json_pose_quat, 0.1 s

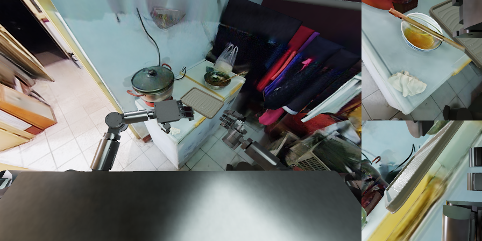R 569 -316 10, 82 57 9, -13 3 99, 57, tips -59 -58 142, -74 -124 140, -50 -142 139, -6 -90 63. L 405 23 166, 13 5 -99, 65 -76 4, 120, tips -60 50 146, -89 182 129, -69 212 123, -11 105 32. Base. Camera 60 -3 677, 57 0 -82, 0 -100 0
{"right": {"position": [0.569, -0.316, 0.010], "rotation": [0.373, 0.281, 0.613, 0.637], "gripper": 0.057, "thumb": [-0.059, -0.058, 0.142], "index": [-0.074, -0.124, 0.140], "middle": [-0.050, -0.142, 0.139], "ring": [-0.006, -0.090, 0.063]}, "left": {"position": [0.405, 0.023, 0.166], "rotation": [0.003, -0.934, -0.349, -0.069], "gripper": 0.120, "thumb": [-0.060, 0.050, 0.146], "index": [-0.089, 0.182, 0.129], "middle": [-0.069, 0.212, 0.123], "ring": [-0.011, 0.105, 0.032]}, "base": [0.000, 0.000, 0.000]}

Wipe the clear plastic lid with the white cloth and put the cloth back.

{"right": {"position": [0.562, -0.323, 0.011], "gripper": 0.062, "index": [-0.074, -0.124, 0.141], "middle": [-0.050, -0.143, 0.139]}, "left": {"gripper": 0.124}}
